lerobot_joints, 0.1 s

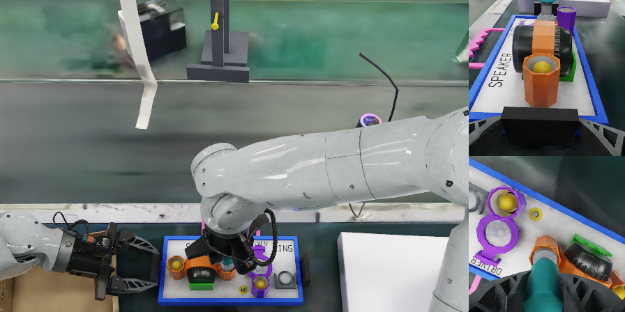R joints 38 -77 -34 -113 9 -31 51, 305 14 119, 1 0 -100, -43 90 0, 24. L joints 146 30 -96 -102 -65 -36 -39, 304 165 40, 0 -87 -50, -100 0 0, 56. Camera 0 11 855, 58 -1 -81, 0 -100 1
{"right_j1.pos": 38.1, "right_j2.pos": -77.0, "right_j3.pos": -34.3, "right_j4.pos": -113.3, "right_j5.pos": 8.6, "right_j6.pos": -31.3, "right_j7.pos": 50.6, "right_grip.pos": 30, "left_j1.pos": 146.3, "left_j2.pos": 30.2, "left_j3.pos": -96.3, "left_j4.pos": -102.1, "left_j5.pos": -65.2, "left_j6.pos": -36.1, "left_j7.pos": -39.3, "left_grip.pos": 71}

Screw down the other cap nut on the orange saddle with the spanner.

{"right_j1.pos": 38.2, "right_j2.pos": -77.5, "right_j3.pos": -34.5, "right_j4.pos": -113.0, "right_j5.pos": 12.2, "right_j6.pos": -27.8, "right_j7.pos": 52.1, "right_grip.pos": 26, "left_j1.pos": 146.3, "left_j2.pos": 30.2, "left_j3.pos": -96.3, "left_j4.pos": -102.1, "left_j5.pos": -65.2, "left_j6.pos": -36.1, "left_j7.pos": -39.3, "left_grip.pos": 18}
